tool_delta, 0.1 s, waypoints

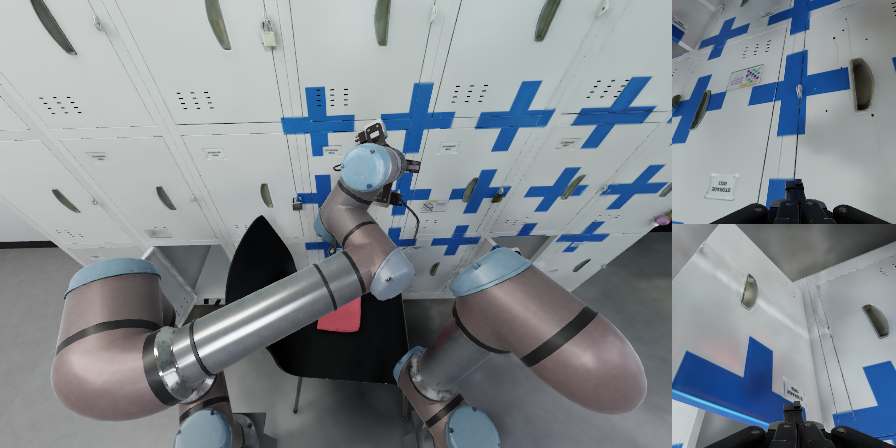R 587 833 524, 26 71 66, -92 -2 39, 0. L 157 412 596, 39 50 77, -91 10 39, 0. Camera 982, -2 73 68, 100 2 0

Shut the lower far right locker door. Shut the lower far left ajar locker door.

R523484547511507509501 L501500500501501500500
